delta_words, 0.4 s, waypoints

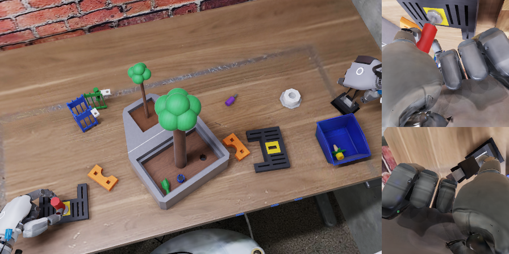R 482 1018 640, 38 87 31, 62 1 -79, 45, tips -62 -138 232, -59 -193 233, -26 -148 133, -5 -150 127, 11 -158 120. L -344 1049 306, 56 79 26, -55 11 83, 21, tips -71 153 215, -70 183 216, -34 149 119, -15 153 120, 4 157 115. Camera 1112, 0 89 46, 100 0 0

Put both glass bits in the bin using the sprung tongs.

R right 1 tipaway 0 close 23t507487497i505514497 L right 0 tipaway 0 open 19t495491502i497507501m500500500
